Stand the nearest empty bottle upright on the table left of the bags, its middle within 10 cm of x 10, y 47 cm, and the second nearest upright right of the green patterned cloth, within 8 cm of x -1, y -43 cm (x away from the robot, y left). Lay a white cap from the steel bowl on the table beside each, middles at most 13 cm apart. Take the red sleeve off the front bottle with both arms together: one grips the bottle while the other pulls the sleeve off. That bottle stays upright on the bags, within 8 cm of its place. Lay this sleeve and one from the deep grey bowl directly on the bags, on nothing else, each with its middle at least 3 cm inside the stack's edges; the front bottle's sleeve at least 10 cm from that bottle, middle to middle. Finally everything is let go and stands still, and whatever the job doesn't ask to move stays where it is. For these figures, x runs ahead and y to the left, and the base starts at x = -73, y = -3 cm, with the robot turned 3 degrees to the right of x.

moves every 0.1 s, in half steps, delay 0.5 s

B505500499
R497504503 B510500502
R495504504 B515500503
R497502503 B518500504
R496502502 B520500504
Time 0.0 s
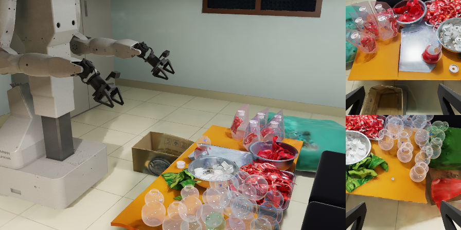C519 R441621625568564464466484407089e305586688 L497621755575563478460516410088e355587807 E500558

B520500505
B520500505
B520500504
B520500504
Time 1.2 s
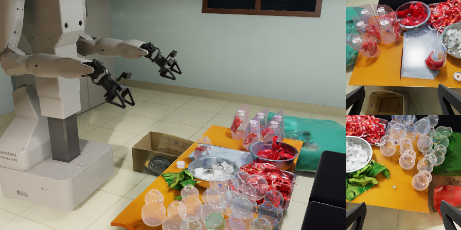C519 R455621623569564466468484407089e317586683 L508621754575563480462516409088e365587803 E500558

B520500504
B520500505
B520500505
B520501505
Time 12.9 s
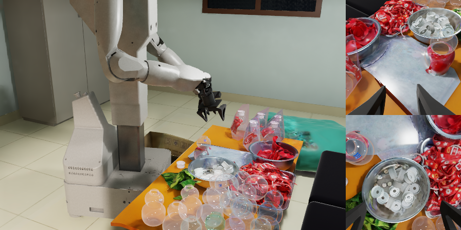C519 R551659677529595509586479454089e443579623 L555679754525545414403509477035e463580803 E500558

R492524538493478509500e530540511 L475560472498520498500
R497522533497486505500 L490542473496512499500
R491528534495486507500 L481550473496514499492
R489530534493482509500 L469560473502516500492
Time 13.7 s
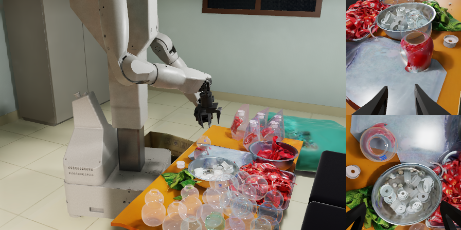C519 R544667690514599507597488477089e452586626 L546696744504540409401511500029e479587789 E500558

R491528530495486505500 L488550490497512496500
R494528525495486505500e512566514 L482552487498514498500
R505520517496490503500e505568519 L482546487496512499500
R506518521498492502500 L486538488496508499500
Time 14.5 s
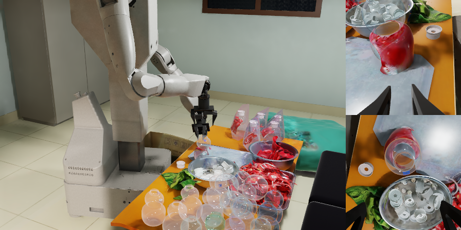C519 R542673699504600501600496495089e459602627 L538711736490537408402513516025e476605793 E500558

R492512515500494502500 L493518495498506498500
R494512513498494502500 L493518495
R500512510e497522517 L493520495500504500500e502516500
R505506505500498500500e489516522 L491516497
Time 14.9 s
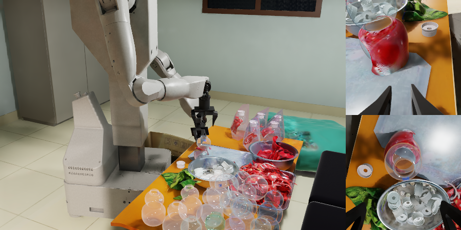C519 R541675701502600500600498498089e460609629 L536715735487537408403513519021e475611794 E500558

R501502506 L498508500
R492506503 L502504502
R496506501
R500504500
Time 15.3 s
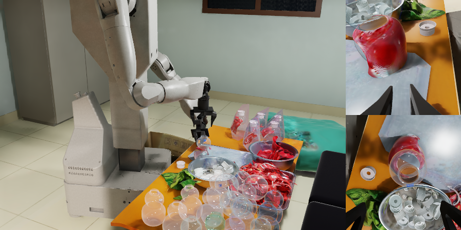C519 R539677704500600499600500502089e459613631 L535718734484536408404514522021e475614795 E500558

hold
hold
hold
hold
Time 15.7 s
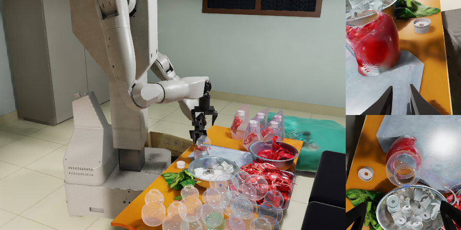C519 R540676705500600501600500502089e458614634 L533719734483537409404513523021e475614795 E500558

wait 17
R501518504
R501532504
R501558506
R498572512
R494558513e481518544
R494554511e479516544
R500560512
R498566511
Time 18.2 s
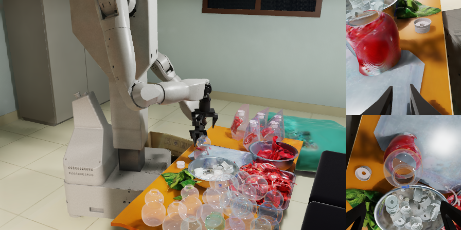C519 R541682704501600499600499503089e457615636 L533719734483537409404513523021e475614795 E500558

R495560509
R497550507
R497544507
R499526504500500500477
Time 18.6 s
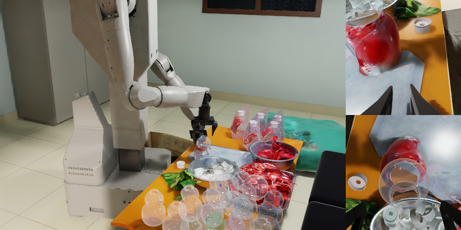C519 R541694705500600499600500503089e455617643 L533719734483537409404513523021e475614795 E500558

R498508502500500500477
R501500504500500500488
R503500504502502500493
R502502502502502500493
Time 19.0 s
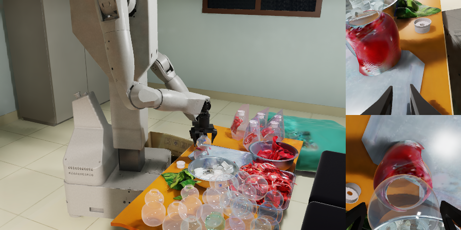C519 R540704706500600499600500504089e455617647 L533719734483537409404513523021e475614795 E500558

R500502502500500500493
R500496502500494500490
R501490504500486500490
R502490502500474500490
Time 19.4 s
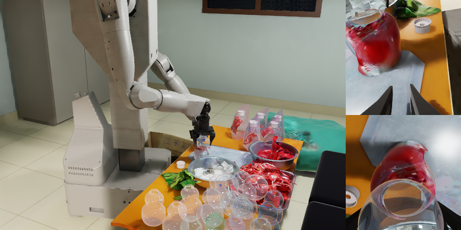C519 R540705706500600499600501503073e455617648 L533719734483537409404513523021e475614795 E500558

R502490502500466498490
R507496491500464498490
R507500491500462498490
R507502493498460498490
R505502495498460500490
R506500497498462500490
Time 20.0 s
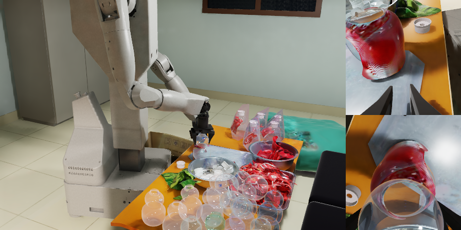C519 R539703709499600500598501520073e457617646 L533719734483537409404513523021e475614795 E500558

R507500495500462498490
R507502493500460498490
R505502491498460498490
R507500493498462498490
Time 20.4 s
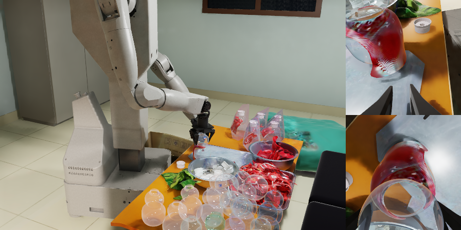C519 R539703709499600501588500547073e460615642 L533719734483537409404513523021e475614795 E500558

R509500494500462498490
R511500492500460498490
R509500491500460498490
R509500492498462498490
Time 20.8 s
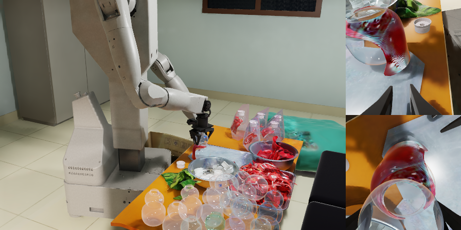C519 R538703709499600500572501570073e464613639 L533719734483537409404513523021e475614795 E500558

R509500492498462498490
R510500496500460500490 L496508487
R507500495500462500490 L494510475
R509500492500478498490 L494508479
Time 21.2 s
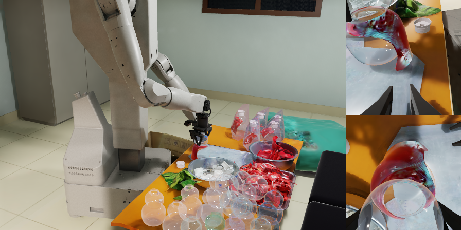C519 R538703709499600500549500587073e468611636 L533719734483537409404513523021e475614795 E500558

R509502491500484498490 L494508473
R505504493500484500490 L494508479
R503504495498484500490 L495508483
R505502495500486498490 L495508483
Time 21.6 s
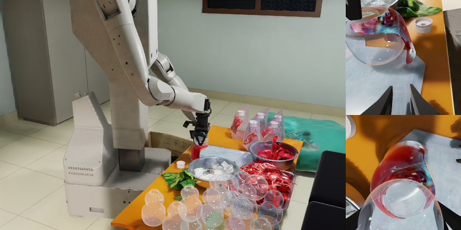C519 R539703710499600500522500598073e472609633 L534719734484537408403513522021e475614794 E500558

R505508495500484498490 L496506488
R503514493498482500490 L499504494
R503514495498482500490
R507512495500484498490
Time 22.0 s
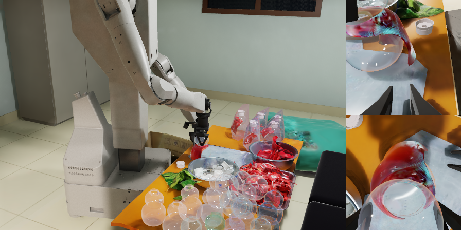C519 R539703709500600500511500599073e475608632 L533720730484536408403514522021e475615792 E500558

R508506497500492500490
R505504495
hold
hold
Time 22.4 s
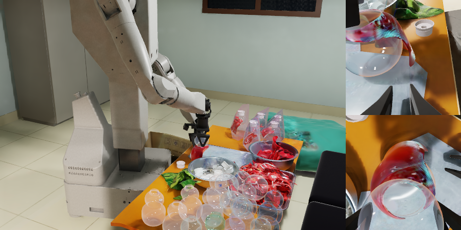C519 R539705708500600499499501600073e477607631 L532721728484537408404513523021e475615791 E500558

hold
hold
hold
hold
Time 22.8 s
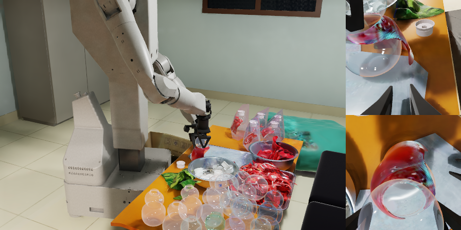C519 R540705708500600499495501600073e478606631 L532721728484537408404513523021e476615791 E500558

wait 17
L491506483
L482508466500502500500
L474510454
L475506445
L476504449500502500500
L475506457
L480506465
L485504468
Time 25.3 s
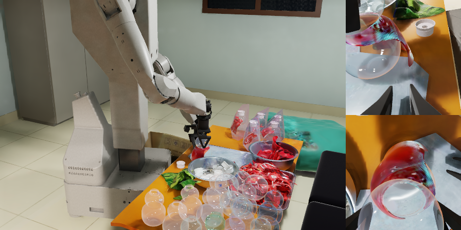C519 R540705708500600499495501600073e478606631 L531721724484537409404514523021e475615790 E500558

L490502477498502502480
L494502489498502502480
L499502494500500500493
L496502499500500500495
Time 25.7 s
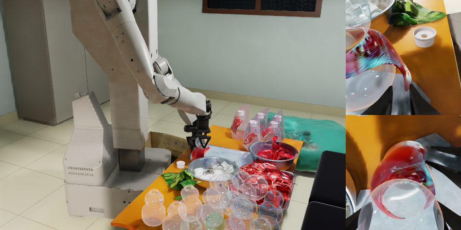C519 R540705708500600499495501600073e478606631 L527722716483537409404514524021e473616787 E500558

L496502501500500500495
L500500498500500498495
L487496494
L474494490
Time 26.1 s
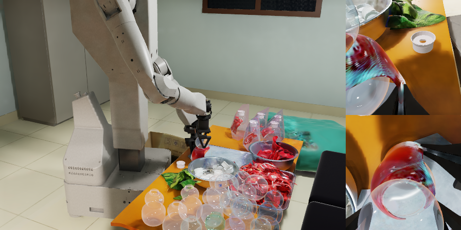C519 R540705707500600499495501600073e478606631 L526722713482537409404513524006e472617786 E500558

L458492489
R500504498 L447488484
R504504497 L438484482496506501495
R504506489 L440484481496504501495
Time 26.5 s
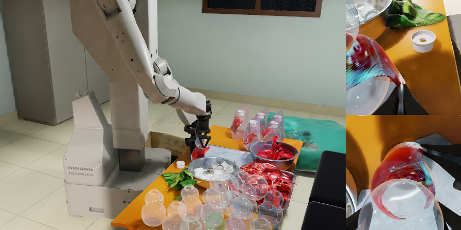C519 R540705707500600499495501600073e478606631 L526722713483538409404513524006e470617788 E500558

R505504495 L439486488496506501496
R509504492 L437484486496508499495
R514502488 L439484484496508499495e470498529
R518502487 L441484485496510499494e476498526
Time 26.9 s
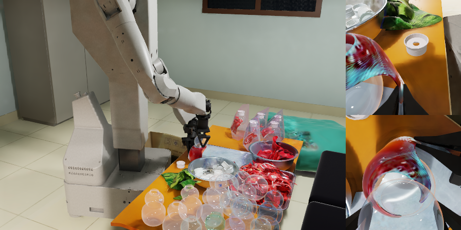C519 R538705710498600500494500600073e478606631 L520720712485539409403513522005e464617792 E500558

R516502485 L458490493496508501494
R501500496 L482498501
R493502505 L488500500
R495504505 L488498502
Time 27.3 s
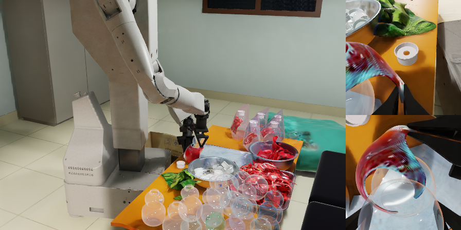C519 R536705711497600501493499600073e478606632 L513718710485539409403513521006e458616797 E500558

R495502505 L488498502
R496502503 L486500502
R499502504 L485504507
R498504502 L491506506
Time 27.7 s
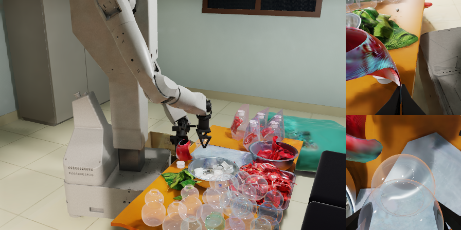C519 R540705708500600499494501600073e478606631 L504715707480535409404513526002e454616799 E500558

R500504500 L499506504
L501506504
L501506504
L501506506
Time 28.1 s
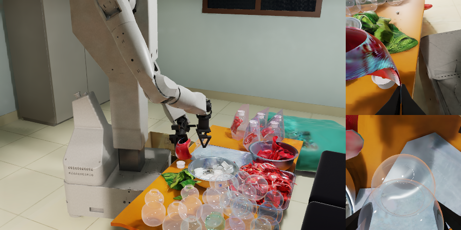C519 R540705708500600499494501600073e478606631 L502713706481535408404514525002e453615801 E500558

L501506506
L501506504
L500504500
hold
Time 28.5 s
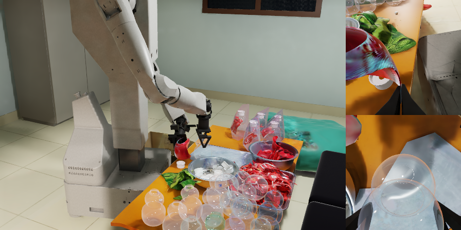C519 R540705708500600499494501600073e478606631 L502713706481535408404514525002e452615801 E500558

hold
hold
hold
hold
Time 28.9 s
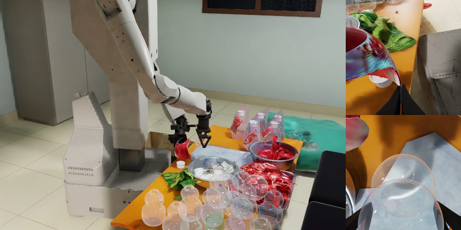C519 R540705708500600499494501600073e478606631 L502714707481536409404513525002e452615801 E500558

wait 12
R500502500500500498518
R500502500500500498518
R500504500500500500514
hold
hold
hold
hold
hold
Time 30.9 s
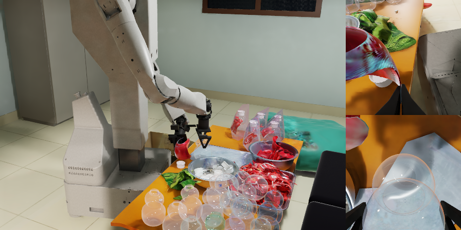C519 R540705708500600499494501600089e478606631 L502714707481536409404513525002e452615801 E500558

hold
R500484500
R500464500
R498442502
R502432498
R502434498
R506434487502508500500e508484462
R509432478502516500500e505484459
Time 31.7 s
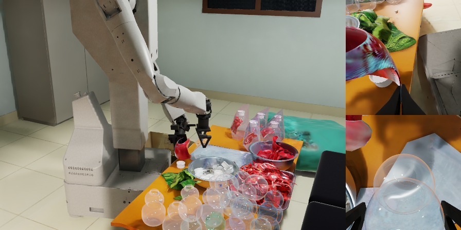C519 R539702709500600499494501600089e478605630 L502714707481536409404513525002e452615801 E500558

R512444472500516500500
R512476460502524502500 L500486502503500495499
R508500448505534503500 L501468504507502491499
R503512445503534504495 L501444508508504489499
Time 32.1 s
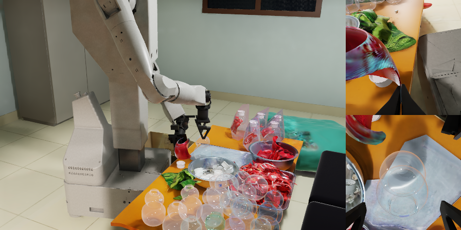C519 R538689709499600500496500600089e478604624 L502714707481536409404513525002e452615801 E500558

R498518448501530506495 L503436516512504486499
R500514462503526504500 L502436514512504486499
R500510464503524504500 L498436512512504486499e492472564
R502508465503524504500 L500434510512504484499
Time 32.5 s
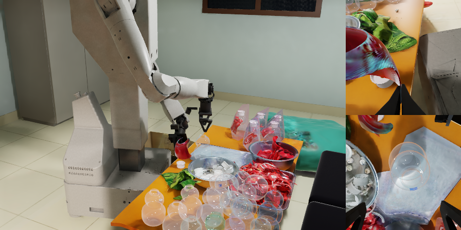C519 R542679703500600502513498599089e477601618 L502710706482538409405516526002e451614805 E500558

R504508463503526504500 L502428512512506484499
R502510473500516502500 L497458509509504491499
R501510469502518502500 L507458507510506486499
R504510465503526504500 L520452513517506481499
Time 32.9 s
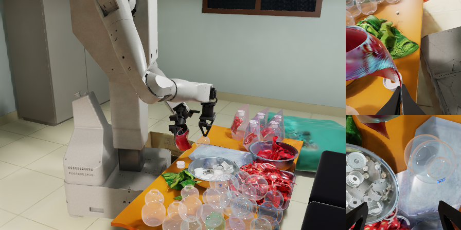C519 R543682693497600503532498595084e472601614 L504698708485548414407522529002e447609816 E500558

R502510463503526504500 L519442505513506482499
R504512453503530504493 L536456510515508479499
R505512446503536504493 L553470512520508474499
R505514441503538504494 L572480509522508472499
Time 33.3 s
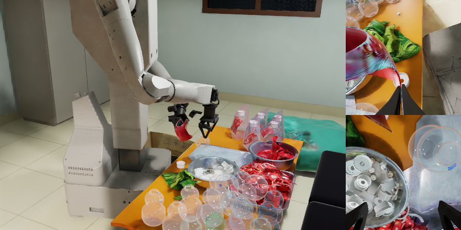C519 R544682687497600505545496589084e470601611 L504688709487557419410528534002e447604825 E500558

R503516443503536506500 L580488503520508472499
R498514462503524504500 L557496503513506482499
R500512464503524504500 L553502502514506484499
R504510461503530504500 L561508504519506479499
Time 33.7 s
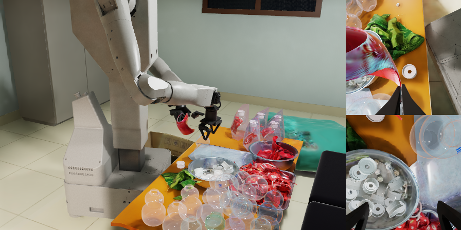C519 R546682680497600509564495577077e466601609 L510679711492568427417537543002e450602829 E500558

R504510465503524504500 L551508502516504483499
R503512459501524504495 L559500499513504482499
R503512455503530504495 L567504501517506477499
R502510465502524502500 L557504503513506482499
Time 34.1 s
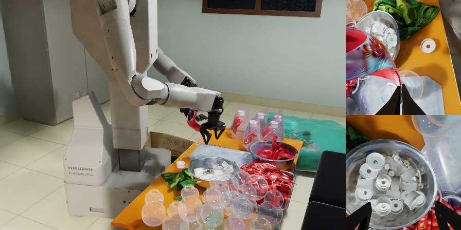C519 R547684671496599512578495562076e462601606 L525676713502576435426545551002e458602828 E500558

R501512459501524504500 L557502499514506484499
R503510457503530504500 L565506504519506479499
R502510463503524504500 L553506502516504483499
R502512463503524504495 L559500499513504482499
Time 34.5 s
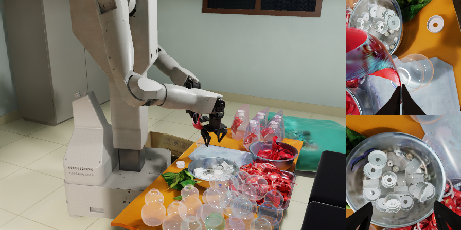C519 R549684664497599515589496545071e460601605 L536678714511583446435548560002e463603826 E500558

R505512457503532504495 L567504501517506477499
R502510465502526502500 L555504501514506484499
R500514464503524504500 L559504499514506484499
R503518459503530504500 L567508503519506479499
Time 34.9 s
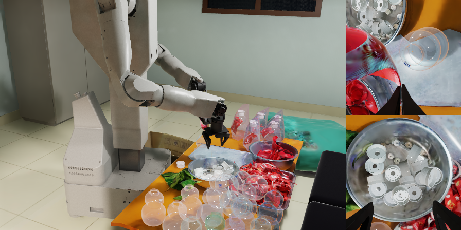C519 R550685656498599517596497529071e457601604 L547679715520587454444548567002e470603823 E500558

R502518463503524504500 L555508499515504481499
R501536480503518504500 L556514497512504484499
R502554489502516502500 L561528498514506484499
R499562494500516502500 L561536498514504484499
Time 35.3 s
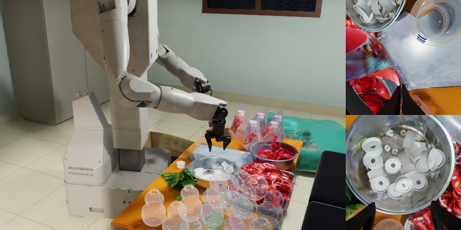C519 R552686649500598519599498511066e455601603 L558679717530588462453548574002e476604819 E500558

R495550507503508504500 L554542493510502486499
R496540513 L545554489507502491499
R502534512 L539566488505502495499
R501522508 L523540490
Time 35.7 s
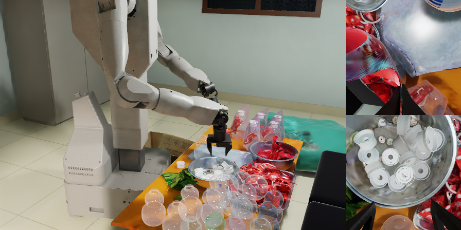C519 R553692641502598519600499495066e453602604 L570683718541587471462545581002e482605814 E500558

R501508506 L515544492
L518556485
L521574494
L512568486
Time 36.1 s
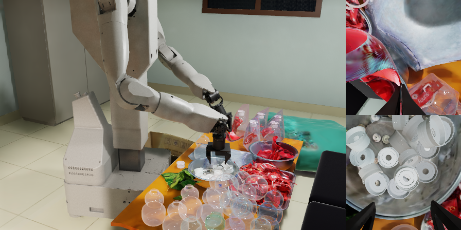C519 R552701642501598520600501490066e454604608 L580693717547585475467543584002e487606807 E500558

L510556484
L508536487
L509528490
L505528495
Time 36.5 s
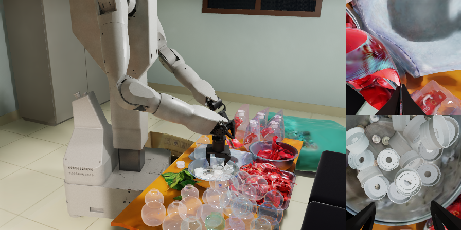C519 R552702643501598520600501490066e455605609 L584704717548585476467542584002e489608799 E500558

L504530497
L501522496
L499516492
L499516494
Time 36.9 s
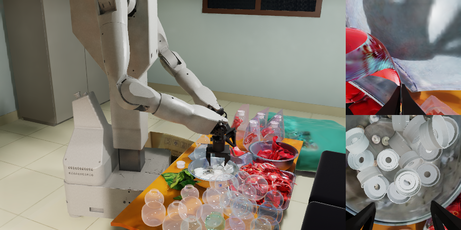C519 R552702643501598520600501490066e455605609 L585712715547584475467543584002e491610792 E500558

L501516494
L499518496
L499518496
L499512494
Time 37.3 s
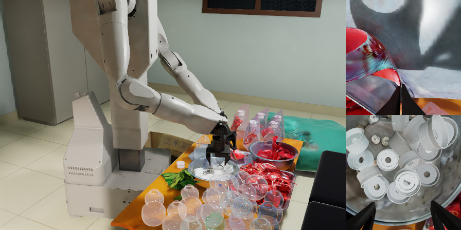C519 R552702643501598520600501490066e455605609 L586716715547585476467542584002e491610788 E500558

L497506494
L495506497
L496506499
L498506498
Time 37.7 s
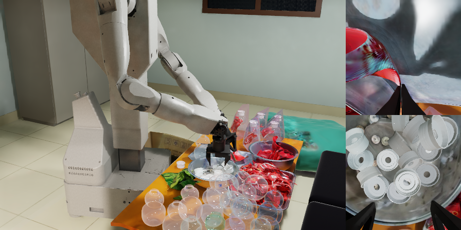C519 R552702643501598520600501490066e455605609 L586719715548584476467543584002e492611787 E500558

L498506498
L496506499
L498504500
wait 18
L500502500500500500534
L500502500500500500534
L500502498500500498525
L502502498500500498506
hold
hold
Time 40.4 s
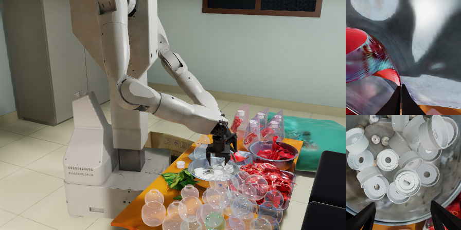C519 R552702643501598520600501490066e455605609 L586719714547585475467543584010e492611785 E500558

hold
L491486506
L483470509
L484440515499490508500
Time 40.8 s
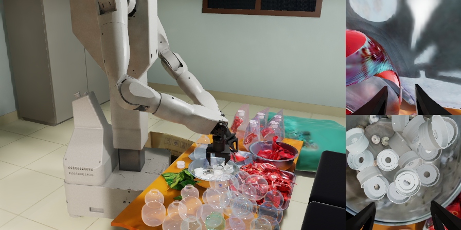C519 R552702643501598520600501490066e455605609 L586719714547585476468543585033e492611787 E500558

L488424526501480516500
L504408524497474519505
L510404515495472519505
L520404509495470519505
L517412505495470521500
L531430501495470521500
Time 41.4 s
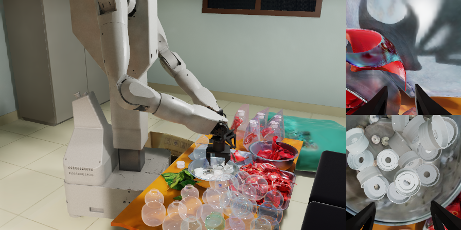C519 R552702643501598520600501490066e455605609 L582709716543588479460539583033e490610793 E500558

L546444497495470521500
L565464489495472521500
L576480484495474519500
L560492484496480513500
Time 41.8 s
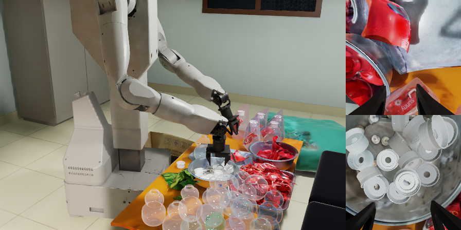C519 R552702643501598520600501490066e455605609 L585691720533593486437532571037e491608797 E500558

L560496482496482513500
L566500483496480515500
L567508489499480516500
L572504482498482512500
